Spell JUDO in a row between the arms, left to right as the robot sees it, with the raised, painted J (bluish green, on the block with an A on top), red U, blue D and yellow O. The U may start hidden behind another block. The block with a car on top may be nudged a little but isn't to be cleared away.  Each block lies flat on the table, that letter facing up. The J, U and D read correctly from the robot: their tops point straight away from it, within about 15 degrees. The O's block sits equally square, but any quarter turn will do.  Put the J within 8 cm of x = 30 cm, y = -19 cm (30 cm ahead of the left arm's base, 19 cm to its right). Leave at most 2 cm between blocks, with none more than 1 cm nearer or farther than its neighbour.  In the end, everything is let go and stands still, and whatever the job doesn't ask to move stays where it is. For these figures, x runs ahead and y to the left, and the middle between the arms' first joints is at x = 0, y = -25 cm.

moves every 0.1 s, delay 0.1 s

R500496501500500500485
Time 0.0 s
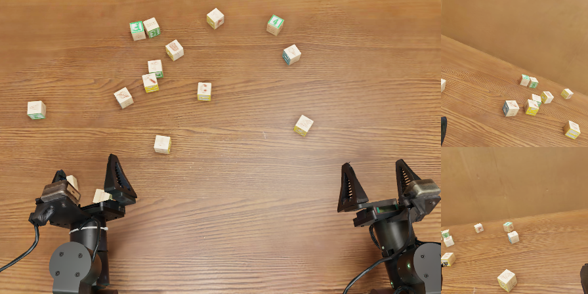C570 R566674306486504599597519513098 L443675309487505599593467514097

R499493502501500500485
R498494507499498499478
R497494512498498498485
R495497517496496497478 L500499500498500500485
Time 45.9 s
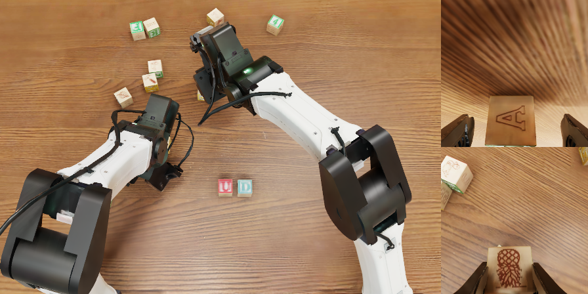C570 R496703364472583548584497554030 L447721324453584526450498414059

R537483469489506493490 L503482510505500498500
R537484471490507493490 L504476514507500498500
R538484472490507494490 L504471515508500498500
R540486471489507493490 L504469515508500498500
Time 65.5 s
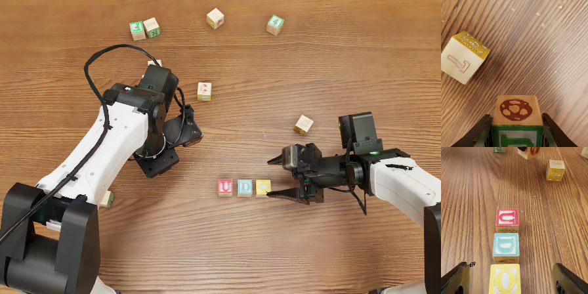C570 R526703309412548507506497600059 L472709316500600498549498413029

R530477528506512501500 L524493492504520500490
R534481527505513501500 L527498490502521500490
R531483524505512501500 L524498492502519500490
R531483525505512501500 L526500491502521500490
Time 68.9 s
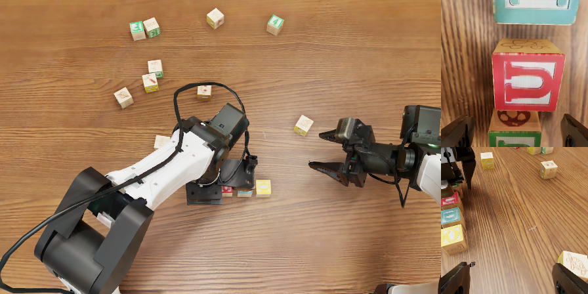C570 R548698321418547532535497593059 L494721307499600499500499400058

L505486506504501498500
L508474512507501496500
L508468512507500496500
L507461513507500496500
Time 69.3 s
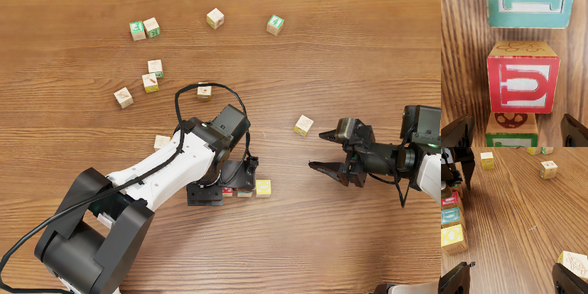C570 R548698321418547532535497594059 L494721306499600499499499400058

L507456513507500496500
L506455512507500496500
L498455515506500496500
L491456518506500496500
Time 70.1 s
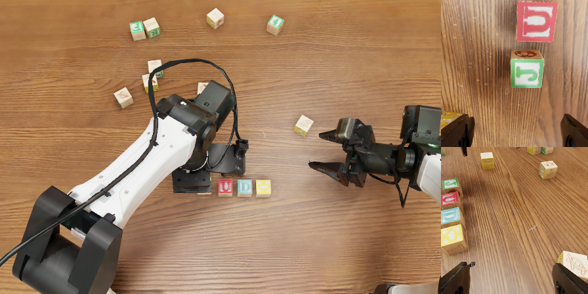C570 R548698321418547532535497594059 L488706309498600498501498400058

L487478516505503498500
L487480516505502498500
L488481515505502498500
L490481514505501498500
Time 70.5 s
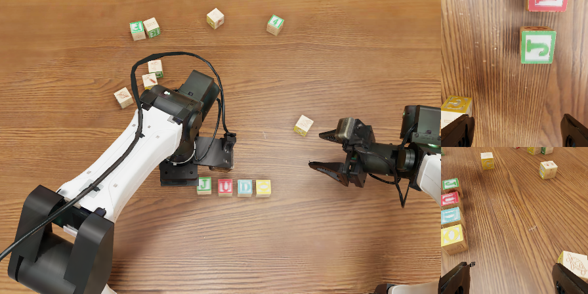C570 R548698321418547532535497594059 L483705312498600497500497400058

L491482513505501498500
L492484512504501498500
L492486511504501498500
L493487511503501498500
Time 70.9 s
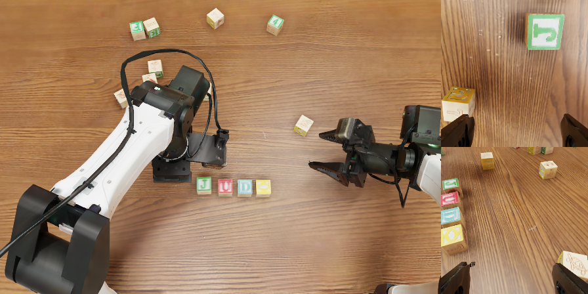C570 R548698321418547532535497594059 L480704313498600497500497400058

L496487510503501498500
L498487509503501498500
L500487509504501498500
L500488509504500498500
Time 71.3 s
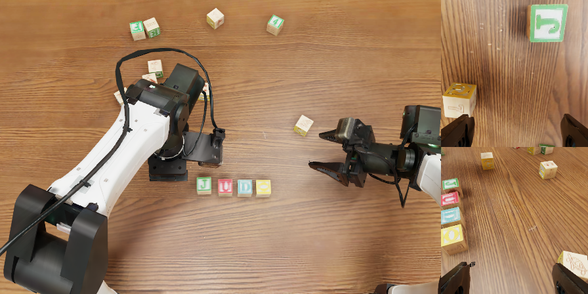C570 R548698321418547532535497594059 L478704313498600497499497400058

L500488509503500498500
L500488508503500499500
L500489507503500499500
L500493504
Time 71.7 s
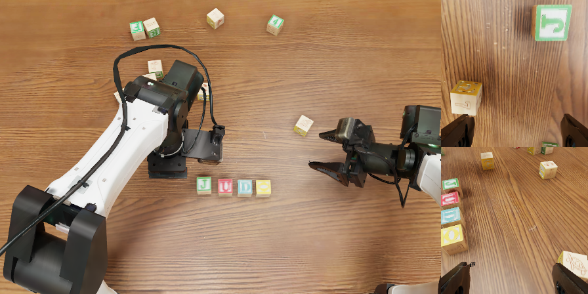C570 R548698321418547532535497594059 L478703315498600498499498400058

L499495502
L500496501
L500497501
L500497500
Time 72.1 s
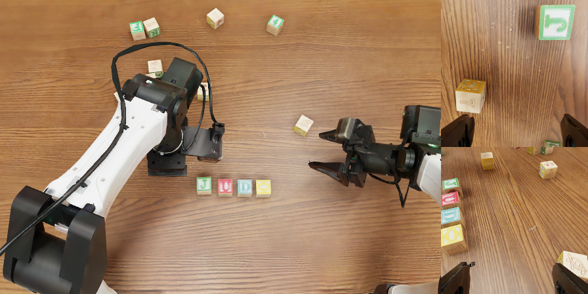C570 R548698321418547532535497594059 L478702316499600499499499400058

L500498500
L500498500
hold
hold
hold
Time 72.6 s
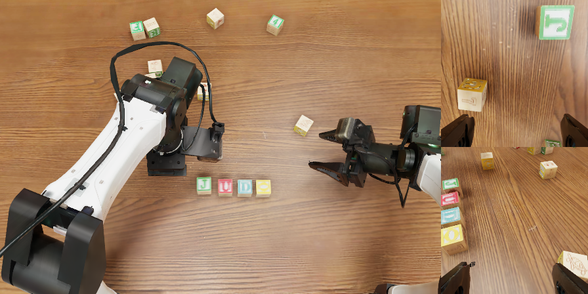C570 R548698321418547532535497594059 L478701316499600500499500400058

hold
hold
hold
hold
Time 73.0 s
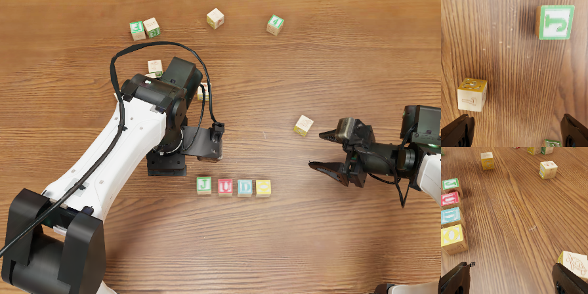C570 R548698321418547532535497594059 L478701316499600500499500400058

hold
hold
hold
hold
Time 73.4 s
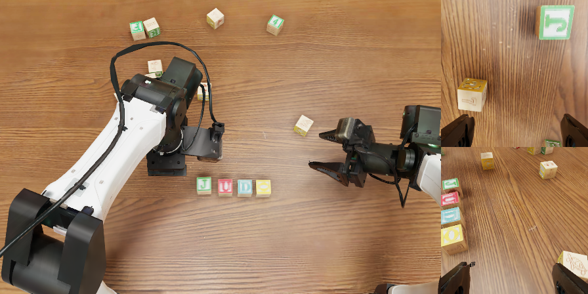C570 R548698321418547532535497594059 L478701316499600500499500400058

hold
hold
hold
hold
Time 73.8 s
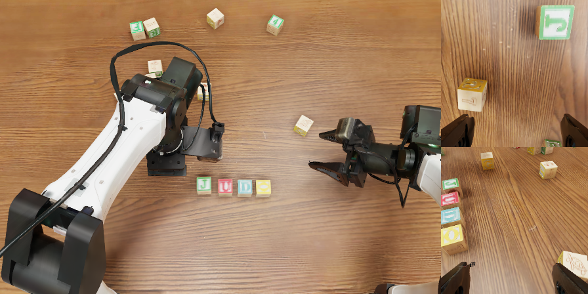C570 R548698321418547532535497594059 L478701316499600500499500400058

done
